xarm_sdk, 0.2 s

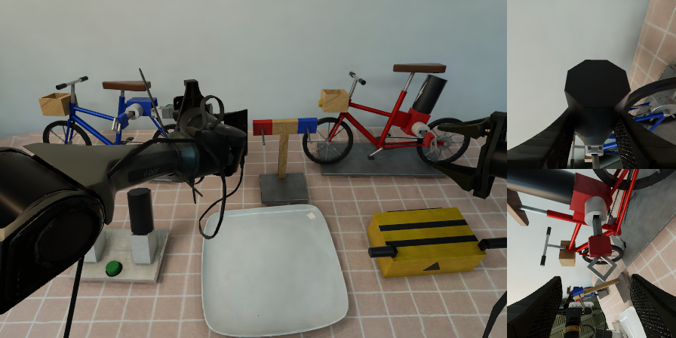R 446 -316 148, 71 63 -31, -33 -8 -94, 65. L 538 157 164, 86 41 -30, -34 4 -94, 36. Camera 15 16 541, 70 1 -72, 0 -100 -2
right.set_servo_cartesian([445.5, -315.7, 148.0, -108.2, 8.8, -51.1])
right.set_gripper_position(560)
left.set_servo_cartesian([538.1, 156.9, 164.0, -107.5, 10.0, -67.4])
left.set_gripper_position(307)

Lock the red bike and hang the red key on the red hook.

right.set_servo_cartesian([469.4, -314.9, 137.0, -108.3, 9.4, -50.8])
right.set_gripper_position(566)
left.set_servo_cartesian([552.0, 156.6, 162.1, -107.3, 9.5, -68.0])
left.set_gripper_position(0)
